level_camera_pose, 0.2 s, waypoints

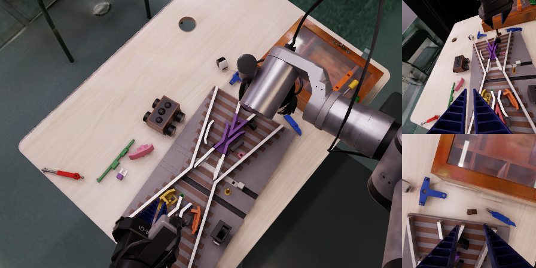R 164 949 417, 15 93 34, 92 0 -40, 43. L -77 816 148, 22 48 85, 80 40 -44, 12. Camera 1024, 0 94 34, 100 0 0
R541737354515593534592500460043 L481704287522548585580540456012

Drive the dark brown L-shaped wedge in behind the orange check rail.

R541737354515593534592500460044 L477701290522544587576548456014
